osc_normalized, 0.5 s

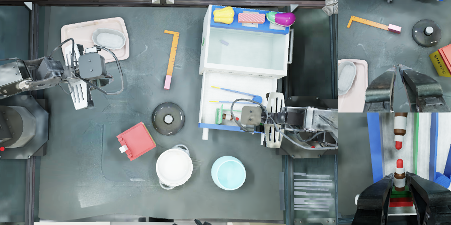R 22 -282 88, 2 27 -96, 100 -10 0, 17. L 128 139 196, 12 -63 -77, -98 -19 0, 0. Camera 1 -1 861, 6 -3 -100, 0 -100 3

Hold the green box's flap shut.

[0.002, 0.001, 0.075, 0.004, 0.000, -0.003, -0.10, -0.118, -0.387, 0.018, -0.085, 0.006, -0.166, 1.00]
